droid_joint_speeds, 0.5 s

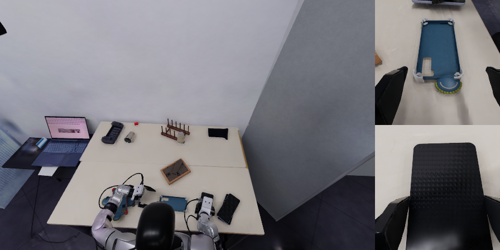R joints 8 -21 2 -45 60 54 -55, 232 -202 32, 71 -20 -67, -28 -96 -1, 75. L joints -40 60 -41 22 -42 -14 -79, 256 106 83, -10 -91 -41, -99 11 0, 82. Camera -101 -68 1036, 70 -3 -71, -2 -100 2

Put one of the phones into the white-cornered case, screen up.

[-0.61, -0.40, -0.18, 0.03, 1.20, 0.45, -0.42, 0.28, 0.00, 0.00, 0.00, 0.00, 0.00, 0.00, 0.00, 0.00]
